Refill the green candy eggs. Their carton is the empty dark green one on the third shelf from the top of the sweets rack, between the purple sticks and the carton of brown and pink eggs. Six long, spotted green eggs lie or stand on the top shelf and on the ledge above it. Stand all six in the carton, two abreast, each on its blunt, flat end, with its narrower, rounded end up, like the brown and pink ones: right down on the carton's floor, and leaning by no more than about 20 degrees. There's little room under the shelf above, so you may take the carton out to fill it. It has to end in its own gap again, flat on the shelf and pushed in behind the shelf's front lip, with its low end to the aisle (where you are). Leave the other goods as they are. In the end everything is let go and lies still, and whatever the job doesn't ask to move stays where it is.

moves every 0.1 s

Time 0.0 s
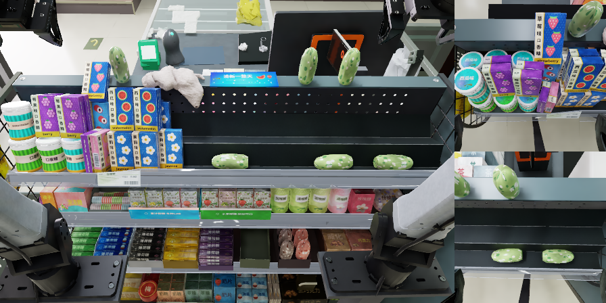C546 R582565379493588546600506503098 L417566373508591540600494495098

R492511494 L507505499500504501495
R483522488 L514509497500508501495
R477528483 L518512496501510501495
R476525483503502499500 L520510494502511502492
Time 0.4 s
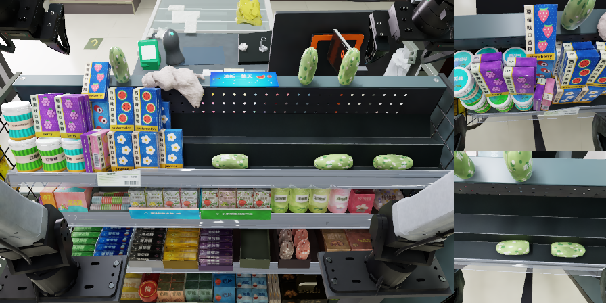C546 R576573375491590543600507506098 L421570372510592538599494490092

R478523486505504499500 L521508494503512502495
R480524488505504499500 L521508495503512502495
R481525489505505499500 L520510496503512502492
R481525489505505499500 L520511496503512502495
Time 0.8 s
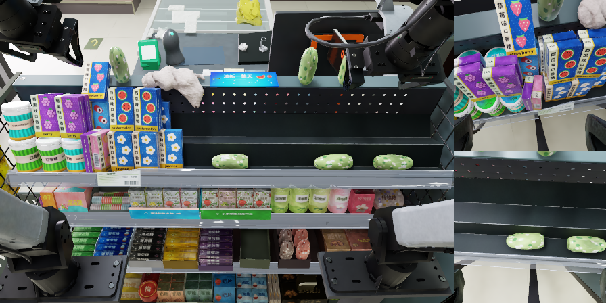C546 R567583369492589545600506507098 L427573371513592538597495478082

R481525489504506500500 L520510496503512502495
R482525489504506500500 L520509497503513502492
R481526489504507500500 L520509497503513503495
R482525489504507500500 L519509497503512502495
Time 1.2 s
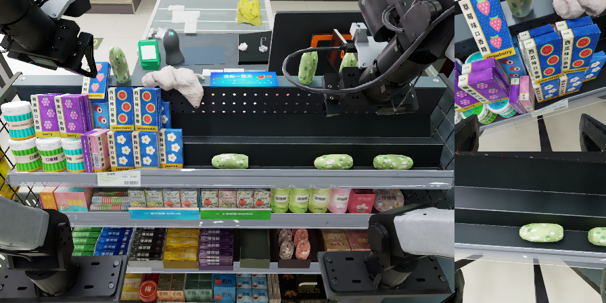C546 R559593363492589545600505508098 L433578370516592536594497466075

R482525489505507500500 L520510496503512502492
R483525489505508500500 L519510496503512502495
R483526489505508500500 L519510496503512503495
R483526490505508500500 L519510496503512503492
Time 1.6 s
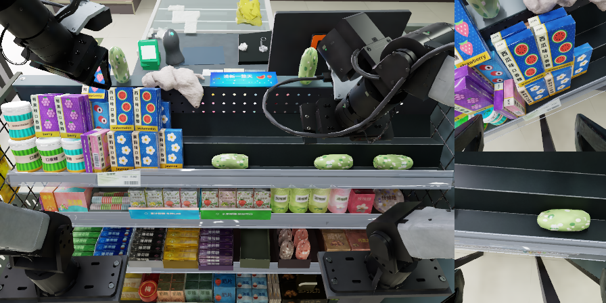C546 R551603358492589545599504509098 L440582368520592535589498454066

R483527491506509500500 L519510497504512503495
R483526492507509500500 L517510497504511502500
R483527493507509501500 L517510497503511502493
R482528495508509501500 L518510498503512502495
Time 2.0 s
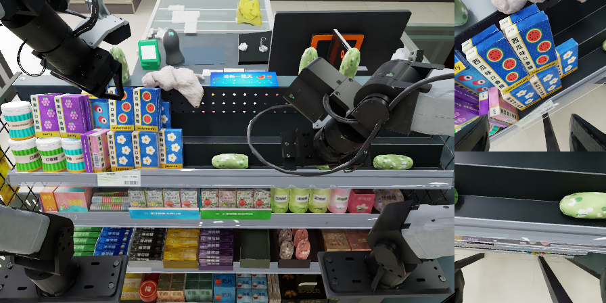C546 R543613352493587548600504509098 L445586367522592533583500444058

R483528496508509501500 L519510498503512502495
R482529496509508501500 L519511498503512502494
R481529497510508502500 L519511498503512502495
R481527498511507503500 L518510498504511502500
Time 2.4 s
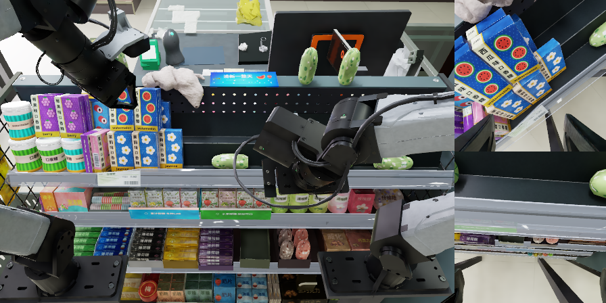C546 R537624348496586551600501507098 L452590367525592531575502434052

R480528499511507503500 L519511499504512502500
R479529500512507504500 L519511499503512502500
R479528500512506504500 L519510500503511502500
R479529500513505504500 L519512500503512502495
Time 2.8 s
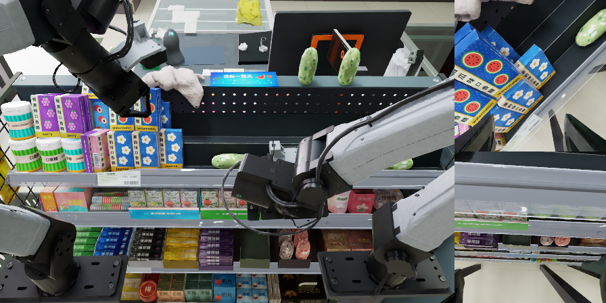C546 R530636345497583556600499506098 L458593366527591530567504426051

R479529501514505505500 L520515500502512503495
R480528501513505504500 L519515500502512503500
R482529501513504505500 L520515501502512503500
R483531502514503505500 L520515501502512502500
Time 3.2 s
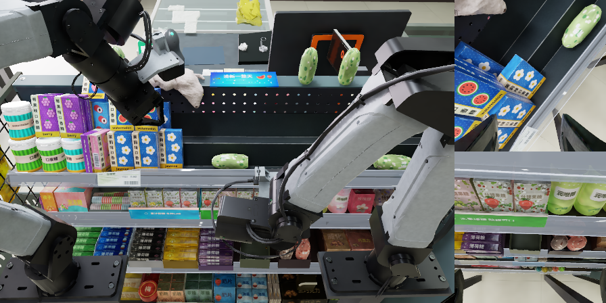C546 R524648343497578562600499505098 L464598366529592527557506418047

R484528502513502505500 L519515501502511502500
R486530503513501505500 L519515501502512502500
R486531504513500506500 L520516501502513502500
R487529504512500505500 L519515501502512502500
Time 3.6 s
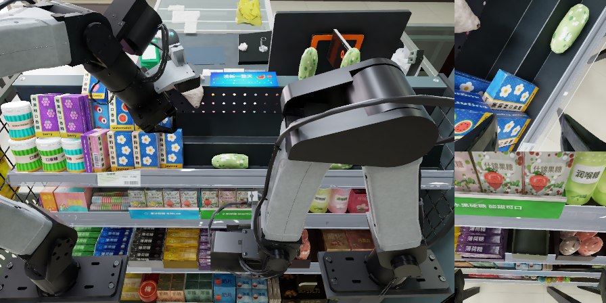C546 R522661342497573568600499506098 L470603366530592524547508412047

R489531504512499505500 L520516501501513502495
R490531505512498506500 L520516501502513501495
R494532505512497505500 L519516501501513501500
R498533505512497504500 L520517500501513501500
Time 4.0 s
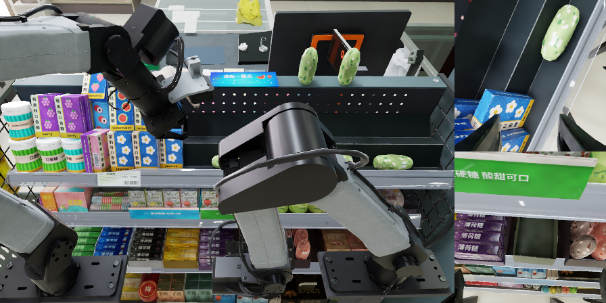C546 R521674342494568573600500509098 L475607367530593522537510408043

R497533505512496505500 L521517500501514501500
R498532505512496505500 L521517499501514500500
R501533506512495503500 L521518499500514500500
R502533506512495502500 L521518500500514500500
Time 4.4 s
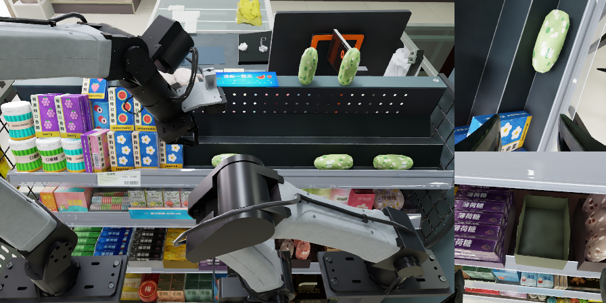C546 R521688342488563577599503513098 L480612369531593519526511404043

R503532506512494500500 L521518500500514500500
R504533506513492498500 L521518500501515500500
R505532506514491496500 L521517500501515500500
R506530506514491494500 L520516500501514500500
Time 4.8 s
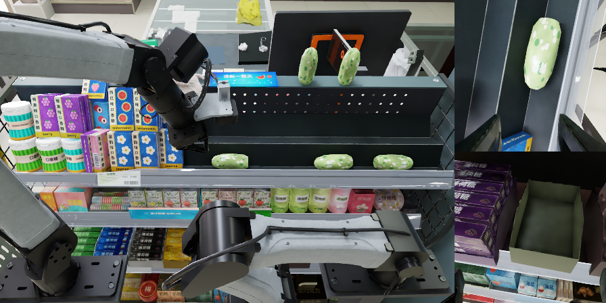C546 R522702343483557580598501520098 L486618370531594516514512402043

R506517506512493495500 L515512499500511500500
R505512506511494494500 L514508499500510499500
R506510506511494494500 L513506499500509498500
R508512505510494493500 L513506499500508498500
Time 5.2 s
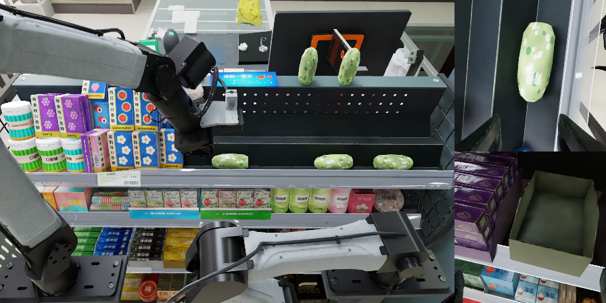C546 R521709344479553582597499526098 L488622370531594514506513401043

R511510505510494492500 L513505499500507499500
R511507505509495492500 L512503499500507499500
R508505505509496494500 L511502499499506499500
R508504504508497494500 L510501501500506498500
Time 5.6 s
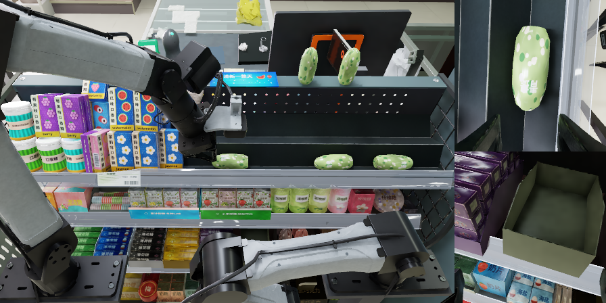C546 R522713344477551583595495530098 L490624370530594513502513401043

R509503504508497494500 L510499501500505498500
R511504504508497493500 L510500500500505498500
R511503505508498493500 L510500500499505498500
R511501504507498494500 L509499500499504498500
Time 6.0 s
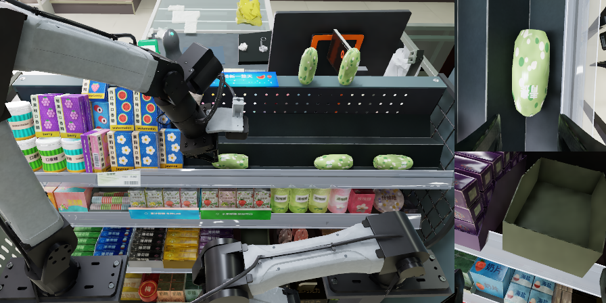C546 R522715344476549584594492532098 L491625371530594512499513401043

R510497504506499495500 L508497500499504498500
R510496504506499495500 L507496499500503498500
R510496504506500495500 L507496499499503498500
R511496504506500495500 L506497499499503498500
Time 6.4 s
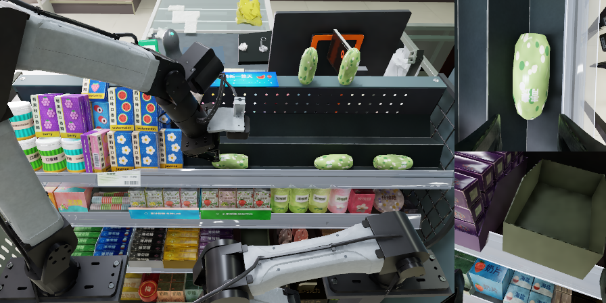C546 R522715345475548584594492532098 L492625371531594512498513401043

R510497503505500496500 L505498499
R508498502503500497500 L502500498
R505499502502500497500 L500501498
R502499501
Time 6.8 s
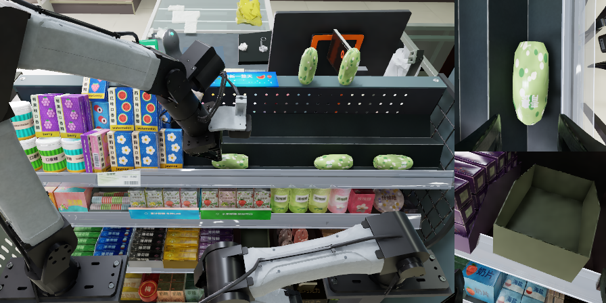C546 R524714345477546586594488532098 L493625371533594511496513401043

hold
hold
hold
hold
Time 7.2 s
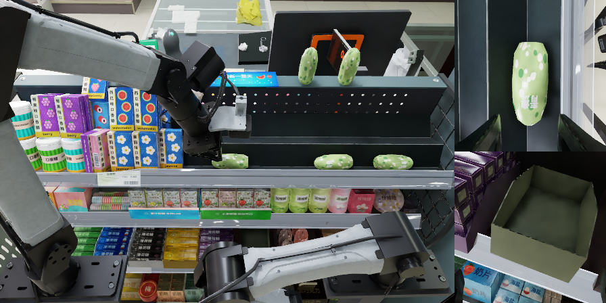C546 R524714345477545586594486532098 L493625371533594511496513401043

hold
R499501503499502502500 L501503501500501500500
R499502507499505503500 L503504502501503499500
R498504510499507504500 L503507503501503499500
R497505513499509505500 L504507504502503498500
R494505514499509506500 L504509505502502498500
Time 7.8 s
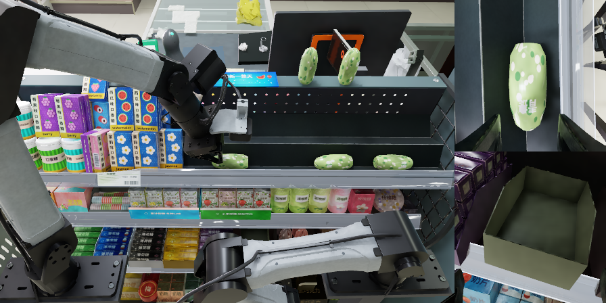C546 R524715348482545587596489526098 L494626371533594510493513401043

R493505514499509507500 L502512505
R493505515500509507500 L500514504
R494505515500509507500 L499516503
R498505515500509506500 L498515503
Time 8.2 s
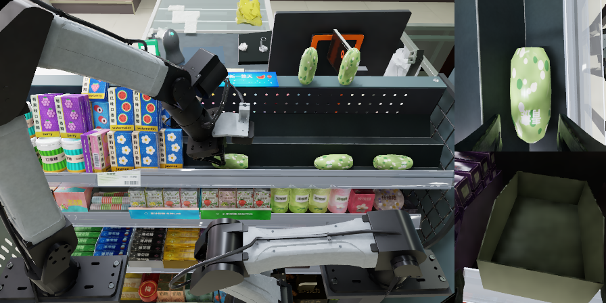C546 R523716353488544589599495516098 L495629372534594510492513401043

R502504513500509504500 L497514503
R503503509500507503500 L496512502
R503503508501507503500 L496512502
R503503508501508504500 L496512502
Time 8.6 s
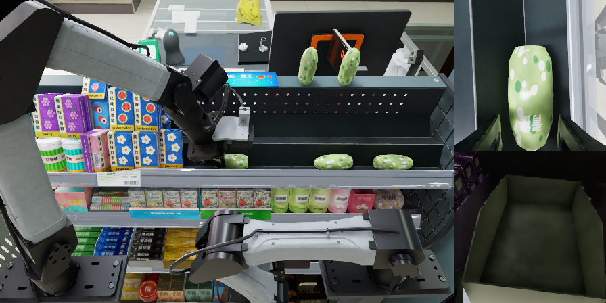C546 R524717356493544590599496509098 L495632373534593510492514401043

R502502508501507504500 L496511502
R502501507501506504500 L495511501499498500500
R501501507501506504500 L495511501
R499501506501505504500 L494510500
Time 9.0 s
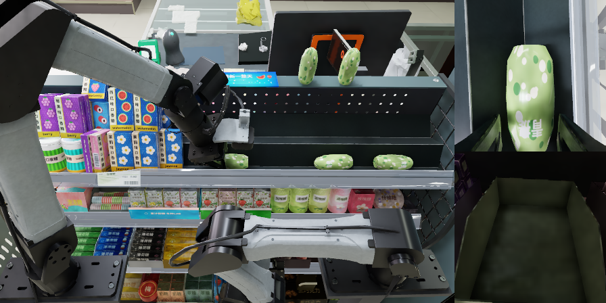C546 R524718357497543590600498504098 L496634373535593509491513401043

R498501506501505504500 L494510500
R499500504501503504500 L494508501
R498499503501502503500 L494507502
R498499502501502503500 L494507502
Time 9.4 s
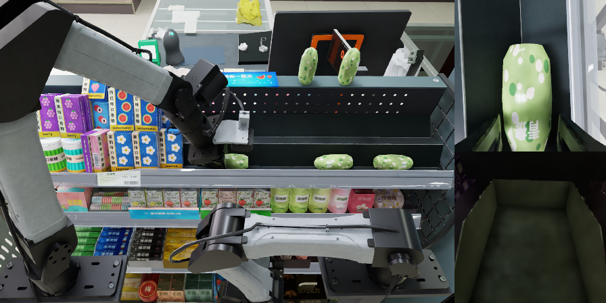C546 R524718358499543590600498502098 L495634372535593509491513401043

R499499502501502503500 L494507502
R498499502500502503500 L494506502
R498500502500501503500 L496503503
R498500501 L497502504
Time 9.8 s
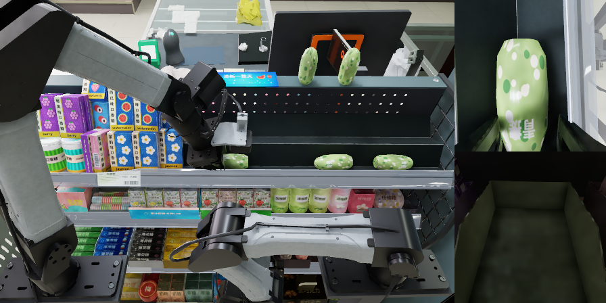C546 R525718358500543590600499501098 L495636372536593508492512401043

R497500500 L497502504
R498500500 L497502503
R498500500 L497501503
L497502503
L497501503
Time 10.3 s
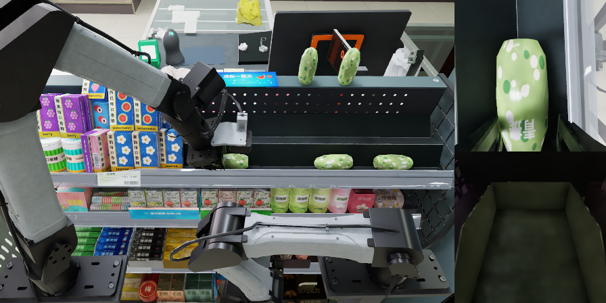C546 R524718359499542591600500501098 L495636372536593508492512401042

L497501503
L497501503
L497501503
L497501503
L497502503
R500500499500500500495 L497501503501499502495
R500500500500500500495 L497501503501499502495
R500500500500500499492 L497501502500499502492
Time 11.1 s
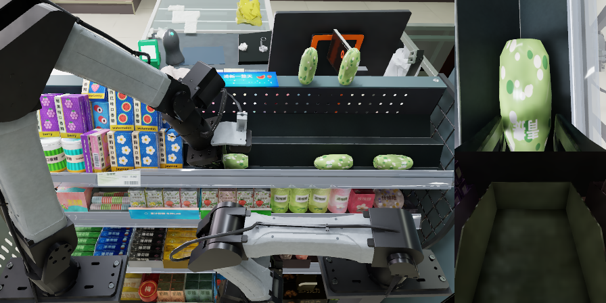C546 R524718359499542591600501501093 L495636373536593509492513401037

R500500500500500499492 L497502501500499502492
R500500499500500499492 L497502500500499502492
R500500499500500499492 L497502499499499502492
R500500500500500500492 L497501499499500502495
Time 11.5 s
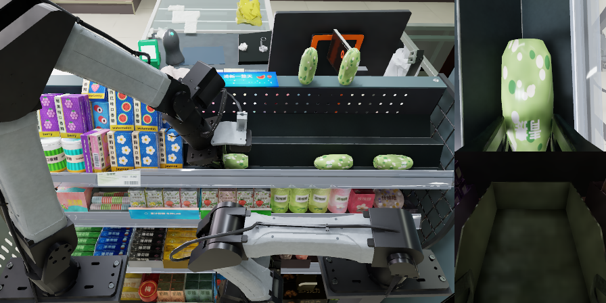C546 R524718359499542591600501501084 L495636373536593509492513401034

R500500500500501500492 L497501500499499502495
R500500500500500500495 L497501499499500502506
R499500500500500500495 L498501499
R499493501500500501506 L496497497499499503500
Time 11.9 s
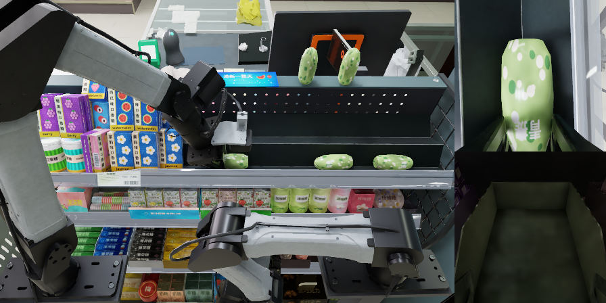C546 R524718359499542591600501500084 L495636373536593509492513401034

R498486501 L495493495498499503500
R499480501 L496487495
R498476501499500501500 L499482495500500501500
R498478489497497501500 L501477495
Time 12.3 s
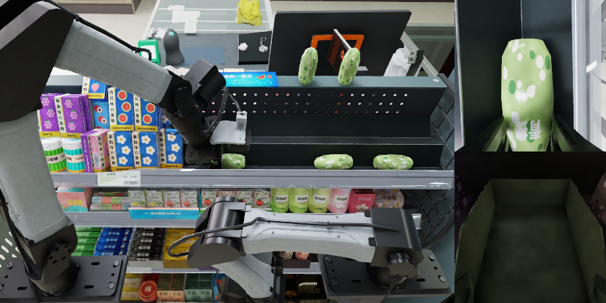C546 R526713358500543590600500500084 L492635373530595509493511401034

R499482476494494501500 L505472495502501496500
R499485466491492502500 L508467495502502494500
R502488460489492502500 L511464494502504493500
R506486461488494502500 L511460496503506493500
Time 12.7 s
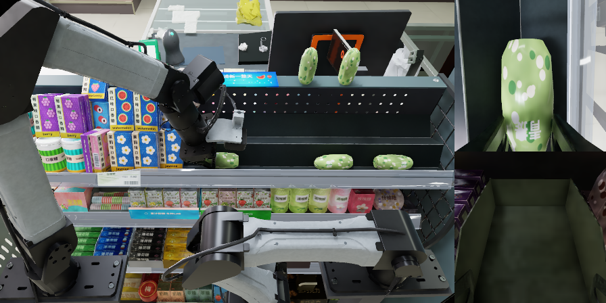C546 R525708349491549586599501510084 L489632372525596509494511401034

R509484462488495501500 L511459497504507493500
R511481463488496500500 L509458497504509494500
R512479464488497499500 L507459497505510495500
R513477465489497498500 L505460497505511496500
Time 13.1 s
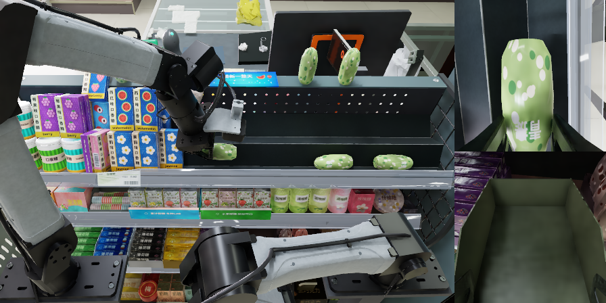C546 R525701336482559579598504519084 L488625373523597511491513401034

R515476466489498497500 L504460497505511496500
R514471471491499496500 L503461497505511496500
R513466476492500495500 L503461497505511496500
R512474487495501495500 L506467496504510494500
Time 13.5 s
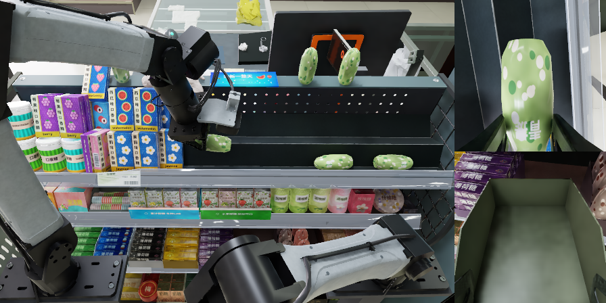C546 R524693327478565572597507523084 L485620374519597512486515402034

R509471493497502494500 L507468496504510494500
R508468497499502494500 L507469496504510494500
R506463498500502494500 L508468497504509494500
R502459499501502495500 L508466498505509494500
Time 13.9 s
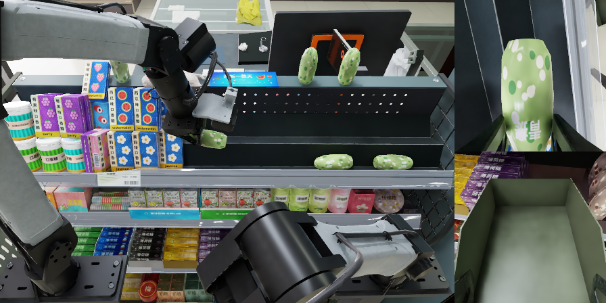C546 R523683324479568570597509521084 L483616374517598513481516403034

R502459501502502493500 L507467498505509494500
R503456503503502492500 L506467498505509494500
R507467504503501492500 L508471497504508493500
R507467505503501492500 L508471497504509493500
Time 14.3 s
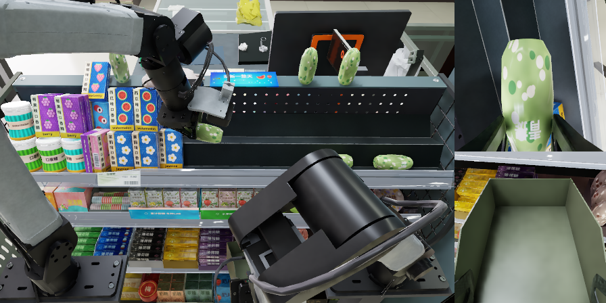C546 R518670322479568570597510520084 L481612376514598514477517404034

R507465507504502492500 L508470497504509493500
R502457506504503493500 L506468498504509493500
R501466505503502494500 L508470497504508492500
R501465505503502494500 L508470497505508492500
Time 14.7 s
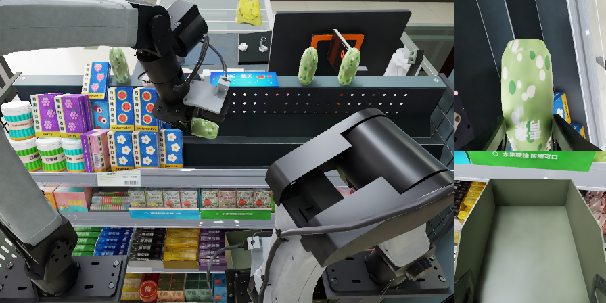C546 R516660322481568571598509518084 L479609377513598515474518405034

R504462508504502493500 L508470496505509493500
R502454508504502494500 L507468498505509493500
R500464506503501495500 L509470498505508493500
R503464508504501494500 L508471497505508493500
